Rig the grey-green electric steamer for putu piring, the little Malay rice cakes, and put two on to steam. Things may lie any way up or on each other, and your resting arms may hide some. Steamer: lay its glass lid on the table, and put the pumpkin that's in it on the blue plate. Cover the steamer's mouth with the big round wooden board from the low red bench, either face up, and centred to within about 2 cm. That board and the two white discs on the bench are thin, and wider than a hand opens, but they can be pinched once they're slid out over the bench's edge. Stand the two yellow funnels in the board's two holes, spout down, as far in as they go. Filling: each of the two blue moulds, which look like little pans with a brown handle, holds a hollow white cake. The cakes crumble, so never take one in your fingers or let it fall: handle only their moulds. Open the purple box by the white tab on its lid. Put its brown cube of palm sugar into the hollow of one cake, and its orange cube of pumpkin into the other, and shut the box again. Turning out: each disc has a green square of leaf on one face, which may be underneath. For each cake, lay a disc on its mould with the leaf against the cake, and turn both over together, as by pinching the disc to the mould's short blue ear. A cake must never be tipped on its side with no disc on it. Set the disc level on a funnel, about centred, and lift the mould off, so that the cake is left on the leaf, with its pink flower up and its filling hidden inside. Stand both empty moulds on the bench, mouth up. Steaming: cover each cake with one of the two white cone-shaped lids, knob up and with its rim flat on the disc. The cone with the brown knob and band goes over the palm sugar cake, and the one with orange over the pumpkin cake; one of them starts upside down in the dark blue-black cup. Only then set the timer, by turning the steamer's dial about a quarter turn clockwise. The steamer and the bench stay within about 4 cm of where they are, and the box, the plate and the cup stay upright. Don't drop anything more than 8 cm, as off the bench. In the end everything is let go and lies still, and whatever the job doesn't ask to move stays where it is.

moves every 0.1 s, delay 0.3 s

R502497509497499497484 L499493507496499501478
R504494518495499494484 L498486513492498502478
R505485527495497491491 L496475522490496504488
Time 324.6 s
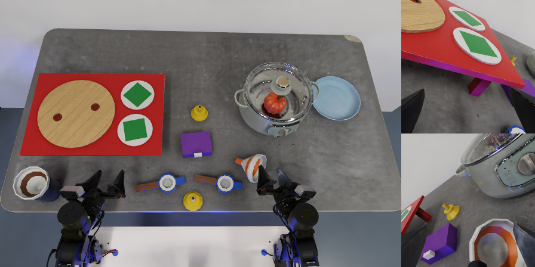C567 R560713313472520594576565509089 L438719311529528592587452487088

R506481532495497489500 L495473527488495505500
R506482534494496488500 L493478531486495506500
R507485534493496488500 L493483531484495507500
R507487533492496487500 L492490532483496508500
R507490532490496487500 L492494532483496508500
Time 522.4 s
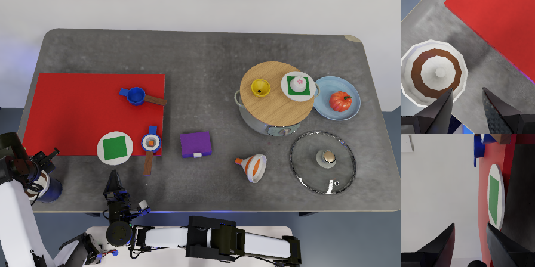C567 R442711308480499598496600500032 L391704306477594526573499568029

R501505499500501497500
R501505499500501497500
R500505499500500496500
R500504499500500497500
R500503499
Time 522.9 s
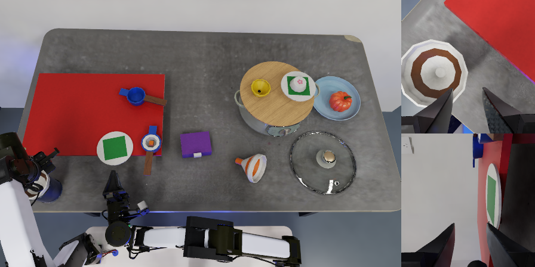C567 R442712308481499598497600500032 L391704306478594526573499568029

R500502499
R500502500
hold
hold
hold
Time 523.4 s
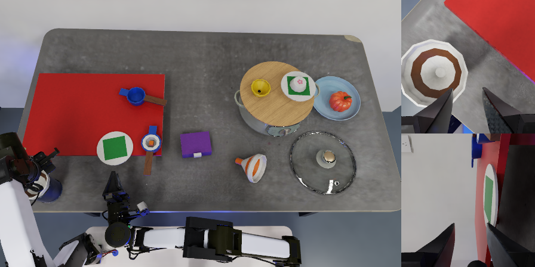C567 R442713308481500598499600500032 L391704306478594526573499568029

R500506503
R499512507
R497516512500500500493
R496514516500500502493
R496509513500499503495
R496504511
R496501511
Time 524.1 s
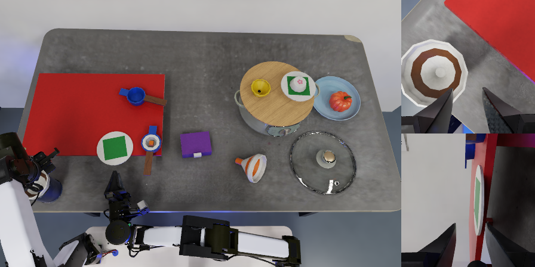C567 R441719311482500598502600500026 L391704306478594526573499568029

R496500511
R497500509
R497500507
R496500507
R497500508
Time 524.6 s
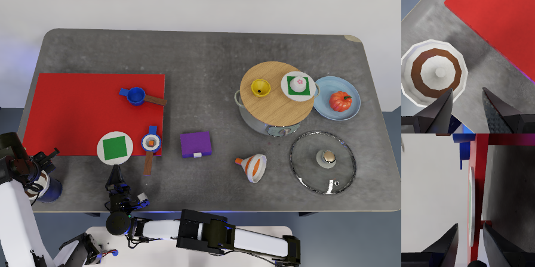C567 R441721316482500598501600500024 L391704306478594526573499568029

R497500508
R497499506
R498499503500499501476
R498499502500499501476
R498499501500499501490
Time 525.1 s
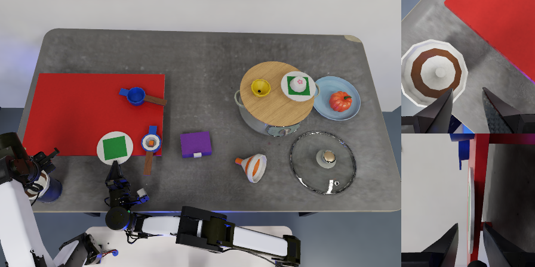C567 R440721319481500598501600500024 L391704306478594526573499568029

hold
hold
hold
hold
hold
hold
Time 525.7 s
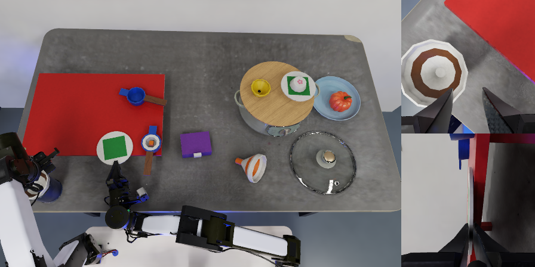C567 R439721319481500598501600500004 L391704306478594526573499568029

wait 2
R502487496500500499498
R504474492501500497498
R508469492502499489498
R510472492504499482498
R511481494504498478498
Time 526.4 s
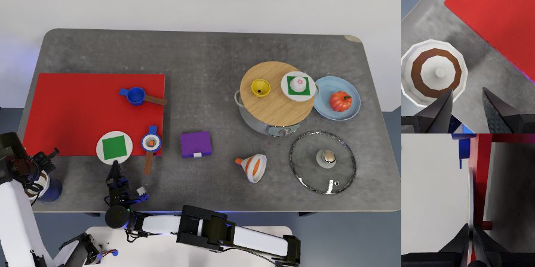C567 R440717319480500598502600500004 L391704306478594526573499568029

R510485496505498477498
R509485497505498477498
R509485497505497477498
R510485497506497477498
R510485497506497477498
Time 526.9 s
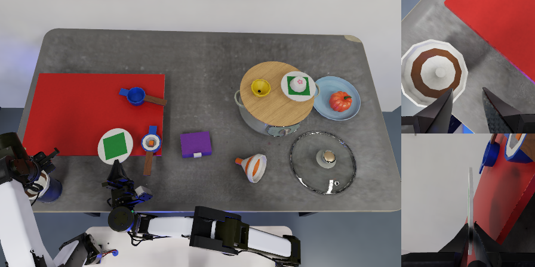C567 R444708316477500597531595507004 L391704306478594526573499568029

R510485497506497477498
R510484497506498478498
R510484498506498478498
R510485497507497477498
R510486497507497477498
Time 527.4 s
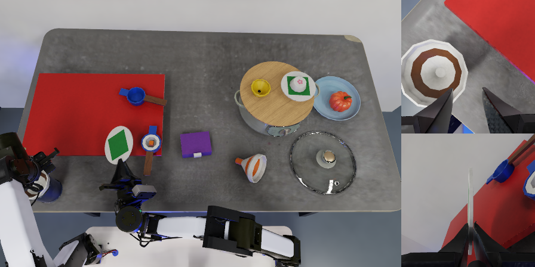C567 R449701315473501596560578517004 L391704306478594526573499568029

R510486497507497478498
R510487498508498478498
R511487498508498478498
R511488497508498479498
R511488497508497479498
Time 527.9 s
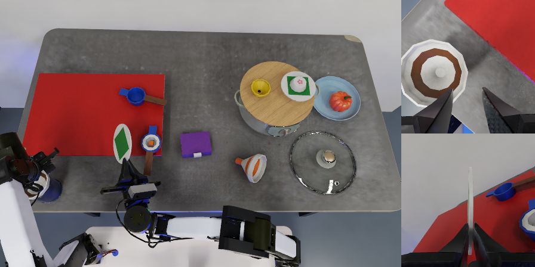C567 R454696314468501595582551527004 L391704306478594526573499568029

R510491497508497479498
R510492498508498479498
R511493498509498479498
R511493497509498479498
R511494497509497480498
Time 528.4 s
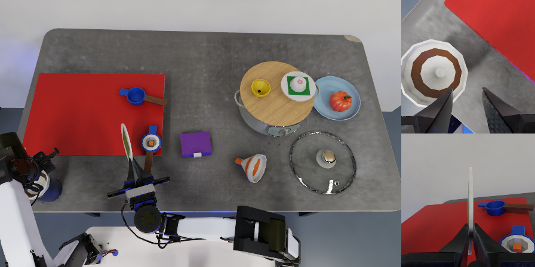C567 R459692313465501594592517535004 L391704306478594526573499568029

R511494497509497481498
R511496497509498481498
R511496497509498481497
R512497497509498481498
R512498497509497481498
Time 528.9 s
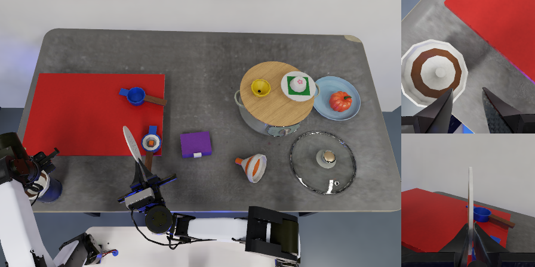C567 R464692312461501592590480539004 L391704306478594526573499568029

R511500497510497481497
R511500497510497482498
R511501497510498482498
R512501498510498483498
R512503497510498483498
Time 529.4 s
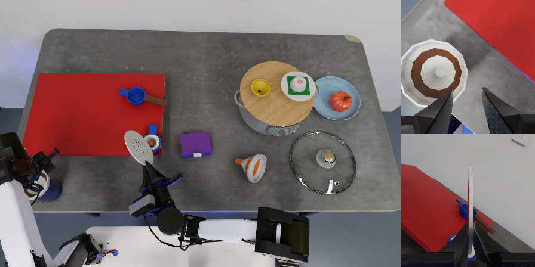C567 R470694310456502590575446538004 L391704306478594526573499568029

R512504497511497483498
R511504497511497483498
R511504497511497483498
R512505497511498483498
R512505497512498484498
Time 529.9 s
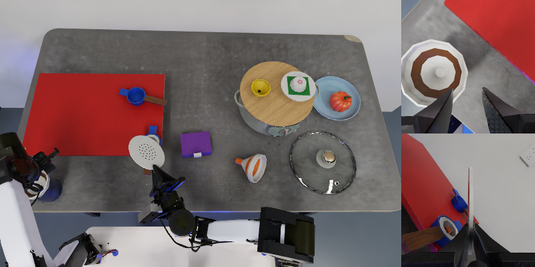C567 R475699309453503588552420530004 L391704306478594526573499568029

R512505497512497484498
R511504497511497484498
R507500498508498491498
R506499499507499493498
R507500499507499493498
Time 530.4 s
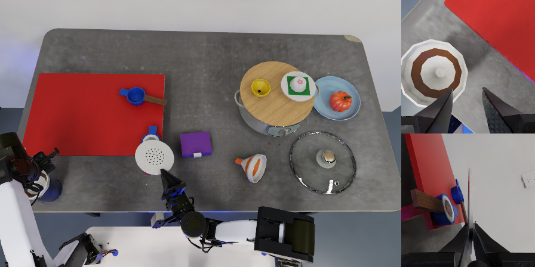C567 R481705308449503586523404517004 L391704306478594526573499568029

R508500498507499493498
R506498499505499495498
R505498499505499496498
R506499499505499495498
R506499498506499495498
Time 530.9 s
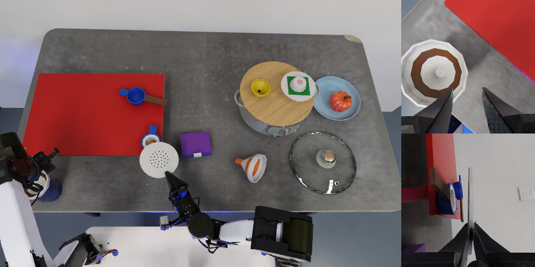C567 R483707307448503585508401508004 L391704306478594526573499568029

R505498499505499496498
R503496499503499499498
R502494500
R502494500501500503498
R502494500501501503498
